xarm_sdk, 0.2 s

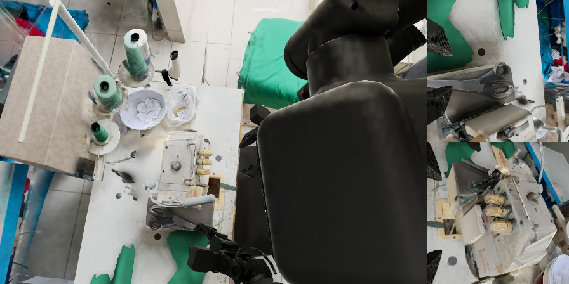R 108 -118 190, 67 28 -69, -10 -88 -46, 94. L 254 103 166, 57 -22 -79, -32 -95 3, 45. Camera 188 -2 1012, -1 -22 -98, -100 6 0
right.set_servo_cartesian([107.7, -117.8, 190.2, -146.4, -34.1, -27.1])
right.set_gripper_position(841)
left.set_servo_cartesian([254.0, 103.3, 165.6, 177.5, -37.8, -16.8])
left.set_gripper_position(404)

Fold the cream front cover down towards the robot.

right.set_servo_cartesian([107.8, -117.8, 190.3, -146.4, -34.1, -27.0])
right.set_gripper_position(846)
left.set_servo_cartesian([225.1, 146.9, 186.8, 178.5, -40.7, -16.0])
left.set_gripper_position(552)
